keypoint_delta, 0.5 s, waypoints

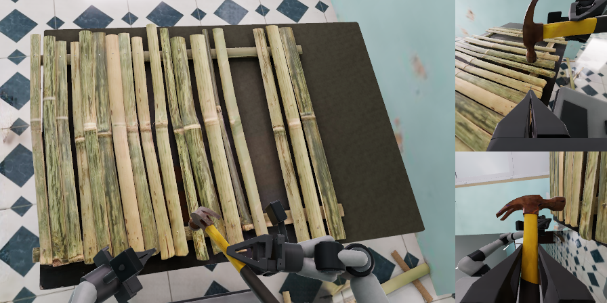R 126 735 73, -100 -4 7, -4 100 -8, 26. L -29 793 75, 73 42 54, 58 5 -81, 0. Camera 870, 15 92 35, 99 -16 0

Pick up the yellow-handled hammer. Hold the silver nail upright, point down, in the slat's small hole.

R497493499500520496501469501 L517521504495490517498492508
